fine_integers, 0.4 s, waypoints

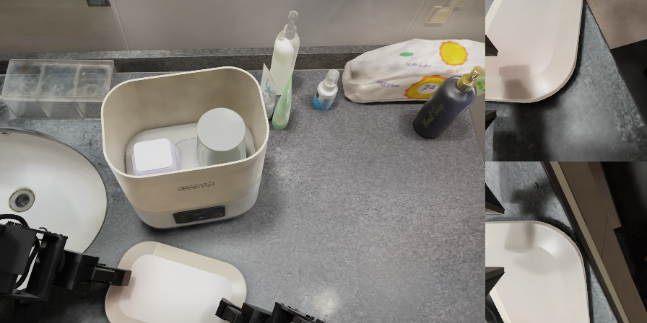R 207 -21 50, 34 36 -87, 26 85 45, 55. L 275 201 50, 4 -48 -88, 28 85 -45, 55. Camera 147 5 854, 39 -5 -92, -2 -100 4
20719,-2065,5015,4893,27541,6171,5477,27521,20146,4976,3949,29185,-7356,5534

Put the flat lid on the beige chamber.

20553,-1703,3272,4878,27577,6191,5505,27232,19708,3197,3898,29209,-7271,5454
